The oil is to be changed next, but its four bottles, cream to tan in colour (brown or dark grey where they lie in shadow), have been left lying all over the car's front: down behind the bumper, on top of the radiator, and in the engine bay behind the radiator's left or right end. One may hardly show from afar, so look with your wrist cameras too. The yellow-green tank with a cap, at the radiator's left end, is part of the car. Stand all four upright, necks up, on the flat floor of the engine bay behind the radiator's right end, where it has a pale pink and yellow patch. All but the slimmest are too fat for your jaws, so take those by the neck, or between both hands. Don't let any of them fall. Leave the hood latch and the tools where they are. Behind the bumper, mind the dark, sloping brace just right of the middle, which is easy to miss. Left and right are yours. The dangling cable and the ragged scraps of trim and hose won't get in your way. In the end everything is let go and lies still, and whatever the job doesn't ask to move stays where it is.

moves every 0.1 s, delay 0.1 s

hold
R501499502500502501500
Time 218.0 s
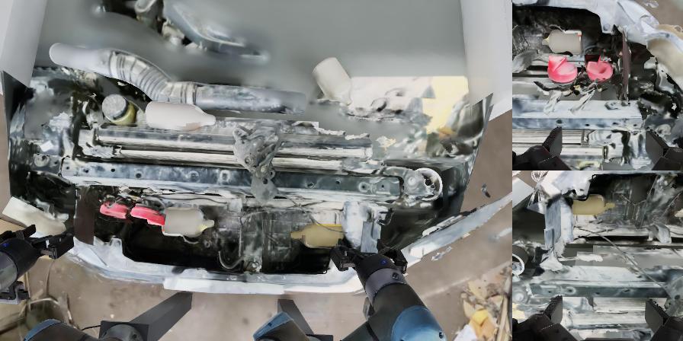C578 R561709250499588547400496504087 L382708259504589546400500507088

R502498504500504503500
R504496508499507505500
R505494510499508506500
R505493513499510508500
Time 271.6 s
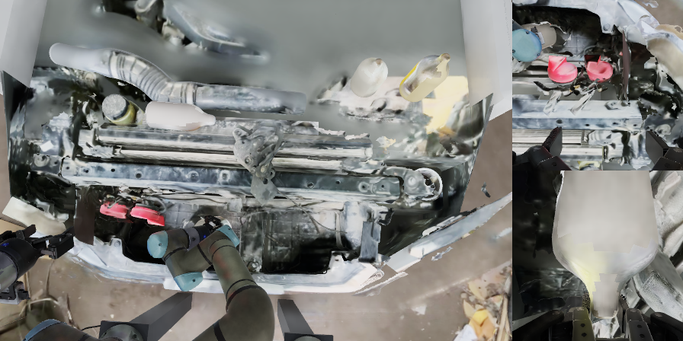C578 R474825260562577518483491598030 L382708259504589546400500507088

R499445496498495486490
R498436499497496489490
R498434502496496492490
R498433505496497496490
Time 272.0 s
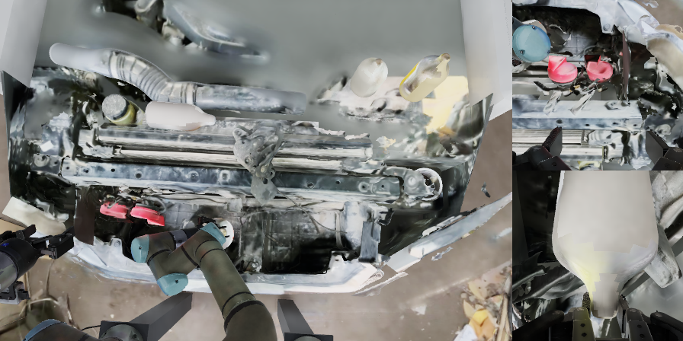C578 R474807259571568519477497597030 L382708259504589546400500507088

R498433507495496497490
R499434508495496499490
R500434510494496500490
R501434510495496502490
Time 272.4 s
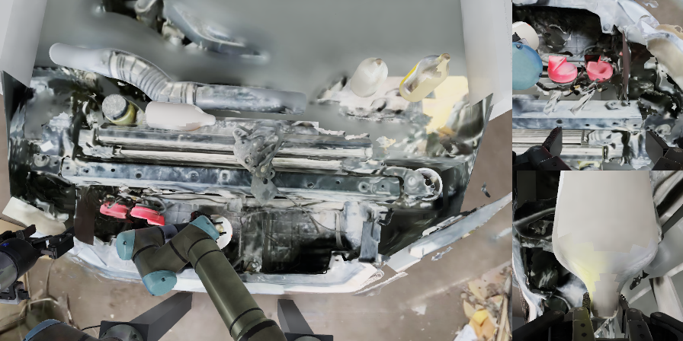C578 R474780262572567518472505596030 L382708259504589546400500507088

R500434511495496503490
R499434511496494504490
R498435511496493504490
R497435511497491504490
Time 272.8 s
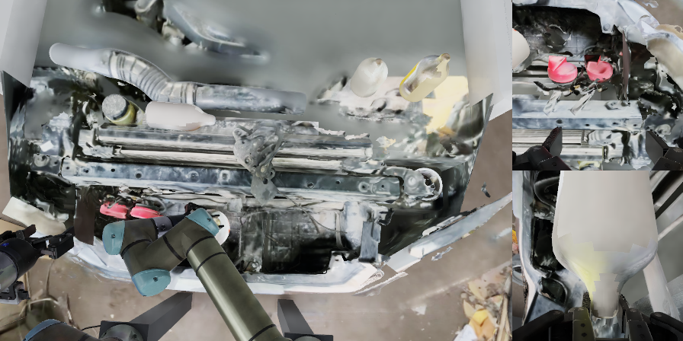C578 R473756266568571519465509593030 L382708259504589546400500507088

R495435511497491503490
R494435512498488503490
R495435513498486503490
R497436515499482504490
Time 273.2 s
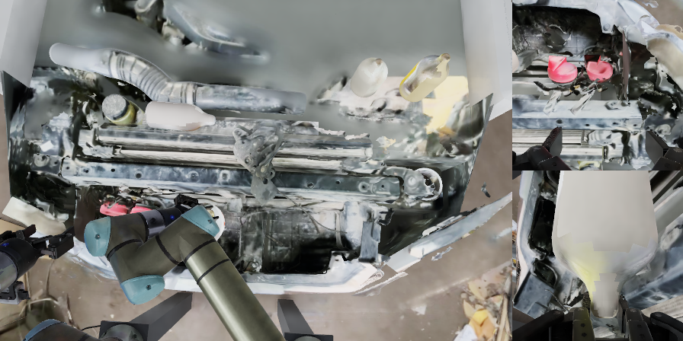C578 R472736269563574524454511588029 L382708259504589546400500507088

R498436517500480504490
R500440518501478503490
R502444518502478503490
R504450518502478503490
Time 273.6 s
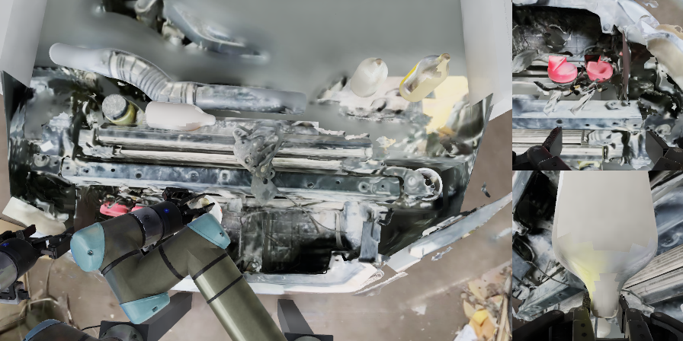C578 R471714275552576539432508573029 L382708259504589546400500507088

R505453517502478504490
R507458516502478503490
R508460516503478503490
R509464515503478503490
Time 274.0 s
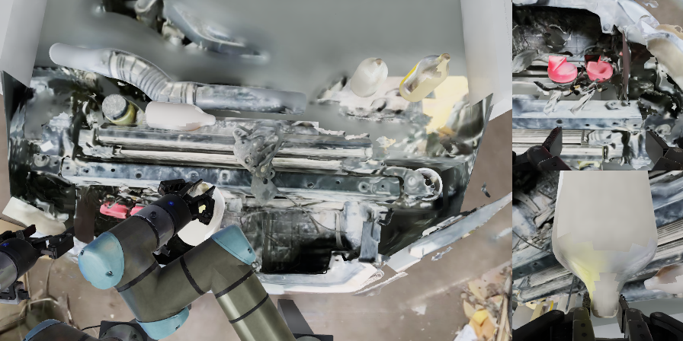C578 R473697282535577554414503552029 L382708259504589546400500507088

R509465515502478504490
R510467515502478503490
R510468515503478503490
R511469514504478503490
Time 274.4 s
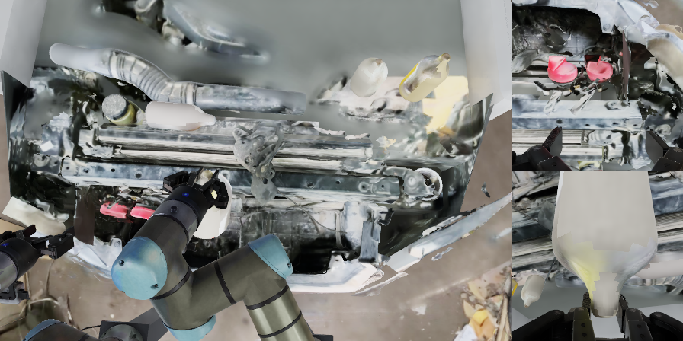C578 R477683288513576564403498523029 L382708259504589546400500507088

R511471513504478503490
R511473513505478502490
R511474513505478502490
R512475513506478501490
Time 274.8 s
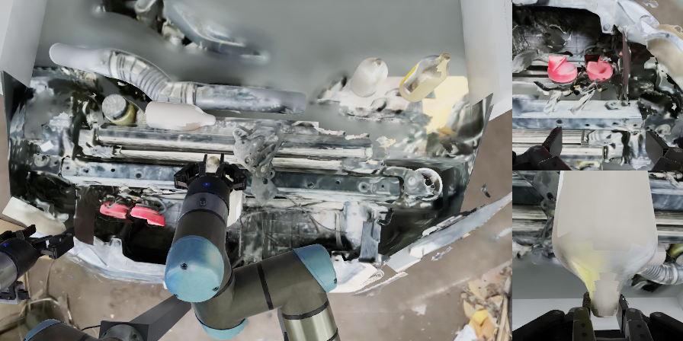C578 R480673293492572569400494494029 L382708259504589546400500507088

R512475512506478501490
R512476512507479501490
R512478511507479502490
R512479510508479502490
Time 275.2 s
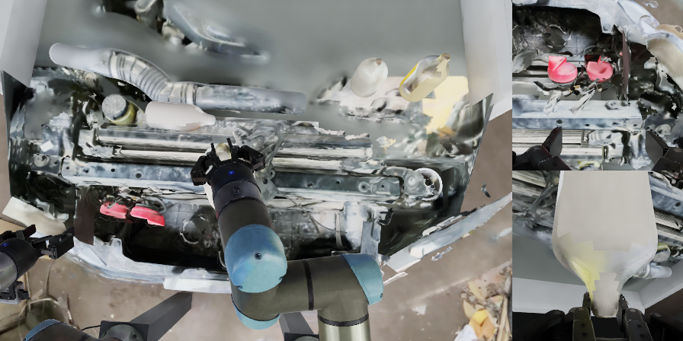C578 R485665297472567569406494467029 L382708259504589546400500507088

R512479509509479502490
R511481509509480502490
R511482509509481502490
R509486508508483501490
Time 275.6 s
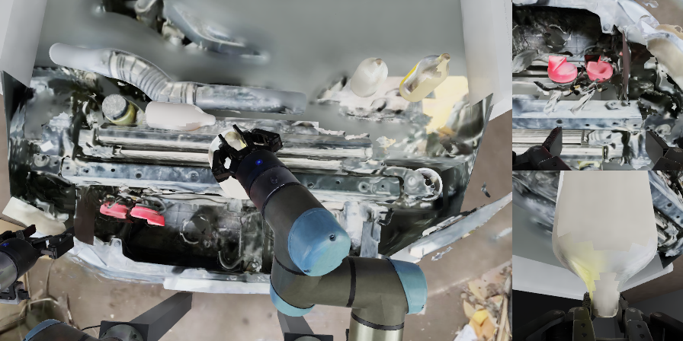C578 R488659300454559567416496446029 L382708259504589546400500507088

R509488507508485501490
R505493504505491501490
R503497502502496501490
hold
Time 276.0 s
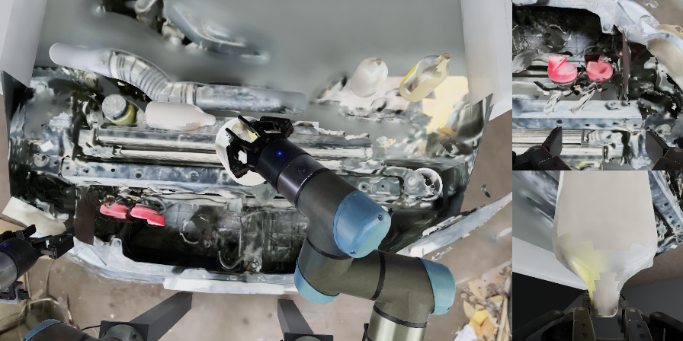C578 R491656302443553563426500433029 L382708259504589546400500507088

hold
hold
hold
R510503511
R539513540
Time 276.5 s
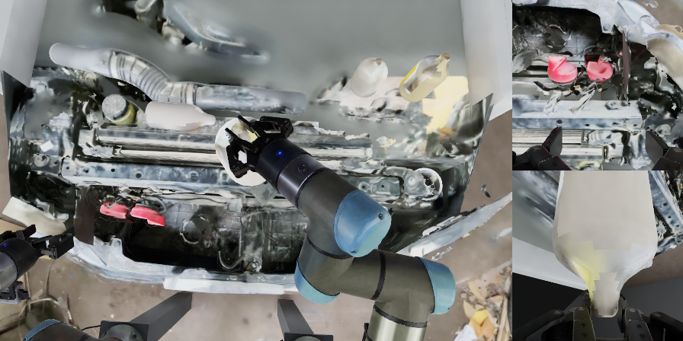C578 R492656303443553563426500433029 L382708259504589546400500507088

R584529575501501500490
R630545599502502500490
R596534567
R616541563503502501490
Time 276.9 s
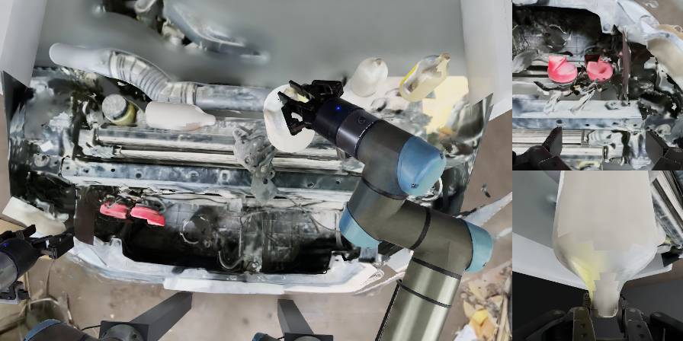C578 R523666328444552564425501434029 L382708259504589546400500507088

R641551558505503503490
R628546550504504502490
R617544531505504503490
R607541519505503502490
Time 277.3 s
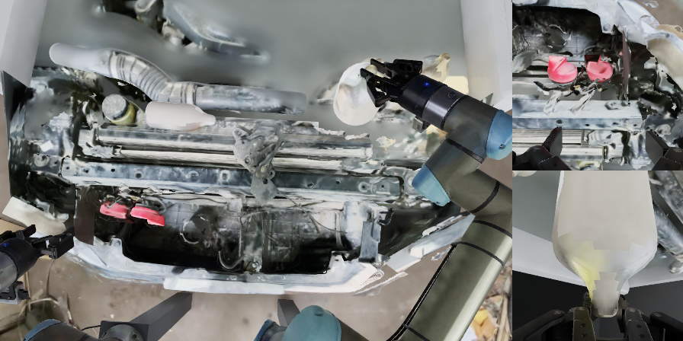C578 R566682347445547569423502437029 L382708259504589546400500507088

R595536516505503502490
R549519505
R515506501
R513505501
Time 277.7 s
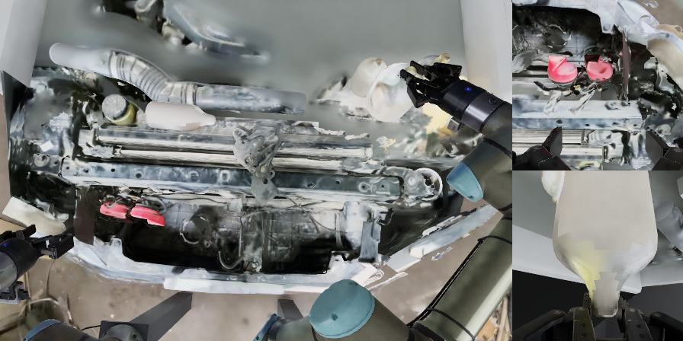C578 R594693351446543572421503439029 L382708259504589546400500507088

hold
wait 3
R507513506501501501490
R524547518501501502490
R544591529500502504490
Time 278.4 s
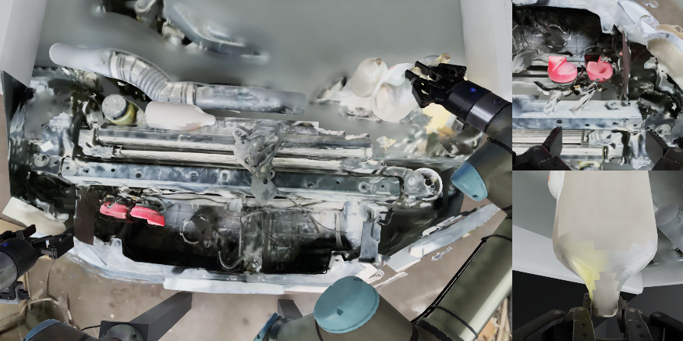C578 R597696353446542573420503439029 L382708259504589546400500507088

R554621531500502505490
R548620524500502505490
R532588514500501504490
R515542505
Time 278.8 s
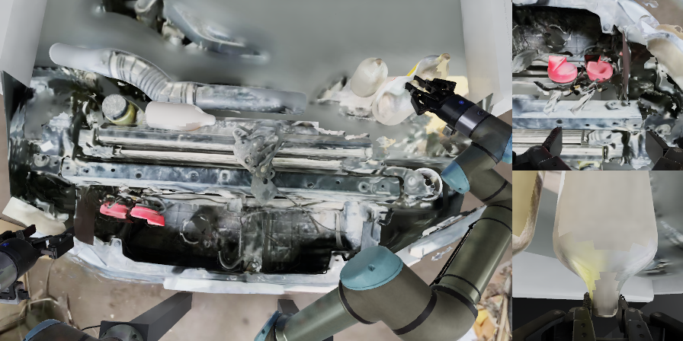C578 R614735363446539574419499441029 L382708259504589546400500507088

R504511501
hold
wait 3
R501503502501500499490
R501507505
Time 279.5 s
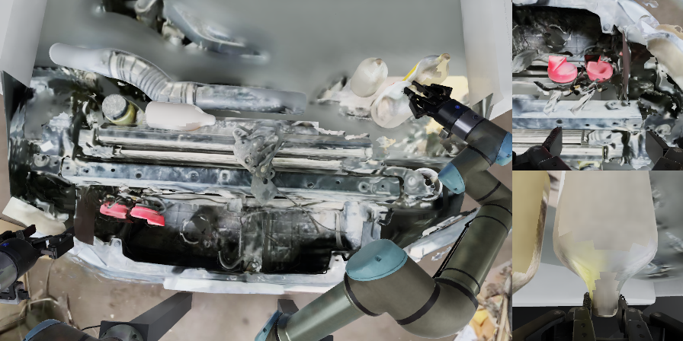C578 R616742364445539574419498441028 L382708259504589546400500507088

R501509506
R500507505
R500504503500500499535
R500503501500500500535
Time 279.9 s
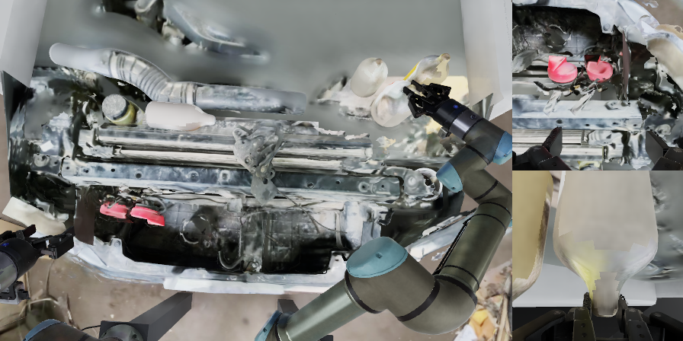C578 R616744365446538575419499441028 L382708259504589546400500507088

R500503500500500500535
R500503500500500500525
R501502500500500500513
hold
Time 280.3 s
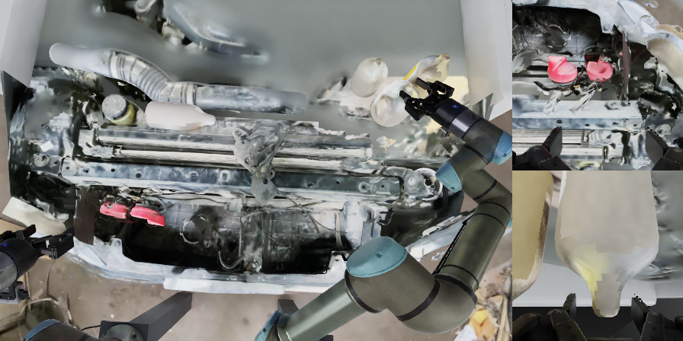C578 R616744365446538575419500441063 L382708259504589546400500507088

R506494492
R512484484
R513471478499500501500
R510463479497501502500
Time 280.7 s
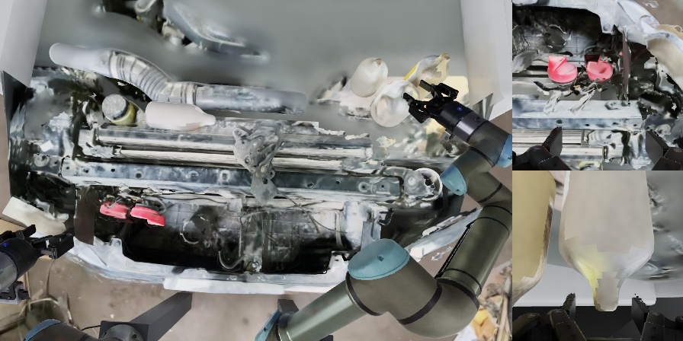C578 R619742362445538575419499441063 L382708259504589546400500507088

R492459492492502505484
R476457505487503508484
R460459518484503511485
R457461521484503511500
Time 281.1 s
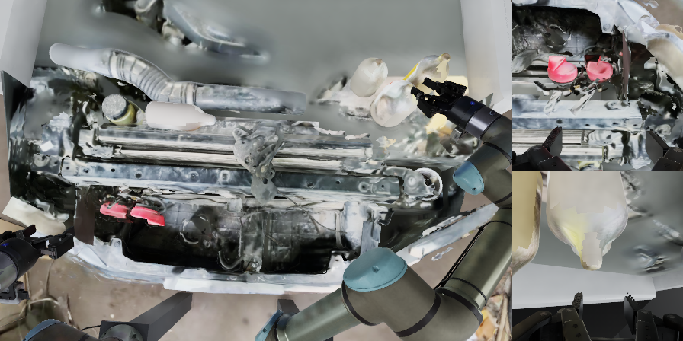C578 R613726361444543570418483445047 L382708259504589546400500507088

R455464523485504511500
R455467523484504510500
R457471522485505510500
R458472521486505509500
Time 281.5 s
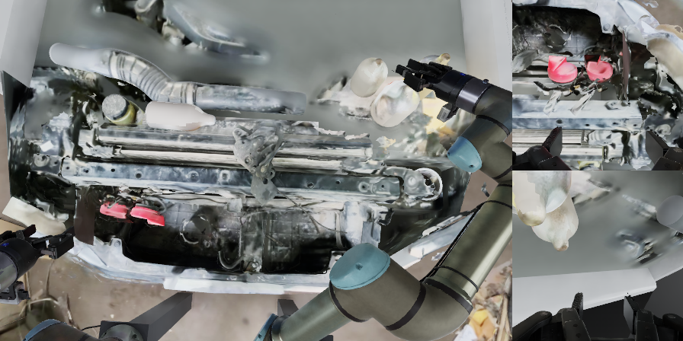C578 R599715368441548565419464453047 L382708259504589546400500507088

R462476518488505509500
R464477517489504508500
R479487510493502505500
R491494505497501502500
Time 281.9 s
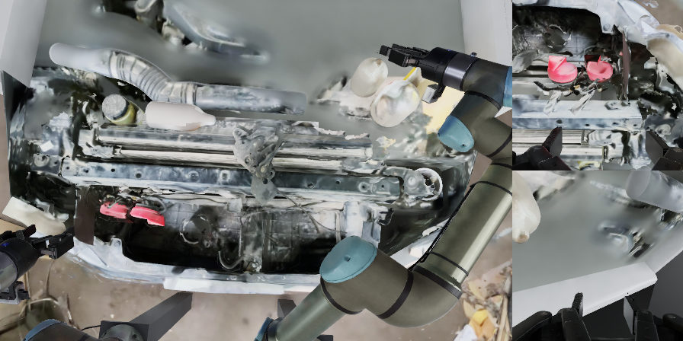C578 R586706375440551561421449465047 L382708259504589546400500507088

R500501500
hold
hold
hold
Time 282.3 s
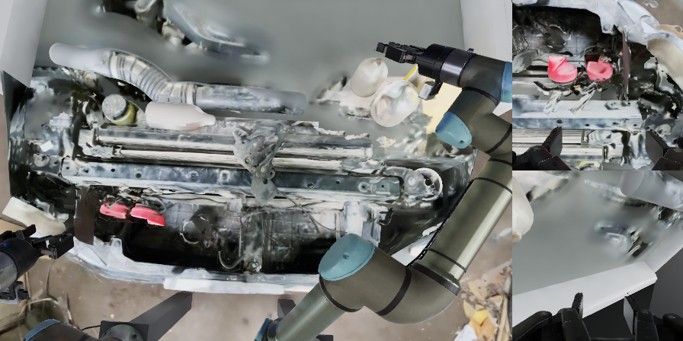C578 R585706375439552560422448466047 L382708259504589546400500507088

hold
R499499500
R495500500498501501500
R490502501495502503500
R483504501492502504500
R478505502490503505500
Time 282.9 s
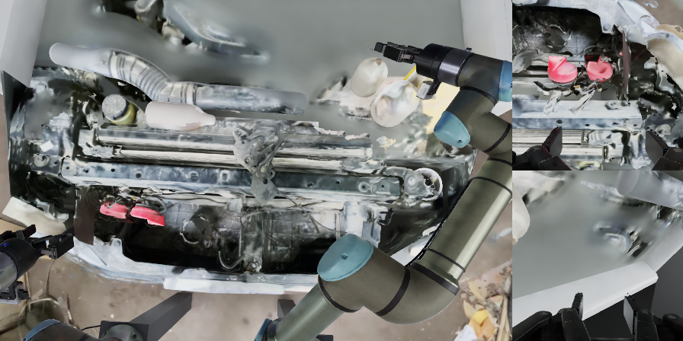C578 R582706375439553559422444470047 L382708259504589546400500507088

R473509502488504506500
R468511502486506508500
R464511501484506508500
R460511499482507508500
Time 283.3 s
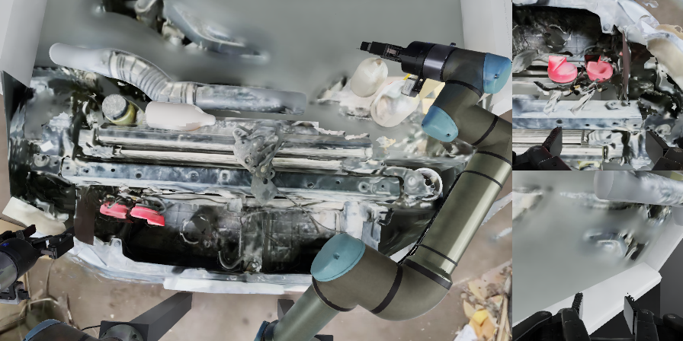C578 R571709376438557554426434485047 L382708259504589546400500507088

R457510498480508508500
R454514497478510509500
R451511496477511509500
R449512494477511508500
